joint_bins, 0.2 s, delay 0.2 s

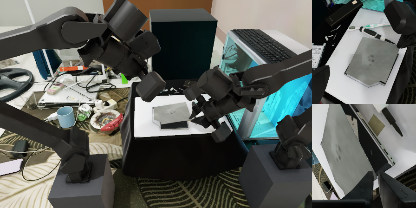R joints 77 67 34 -21 22 117, 126 -44 81, 48 45 -75, -55 -51 -66, 3. L joints -77 51 61 -55 -20 0, 113 86 248, 48 -57 -67, -86 -44 -25, 86. Camera -363 105 518, 80 -5 -60, -7 -100 -1

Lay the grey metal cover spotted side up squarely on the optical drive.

126 133 126 133 125 128 0 128 128 128 128 128 128 255
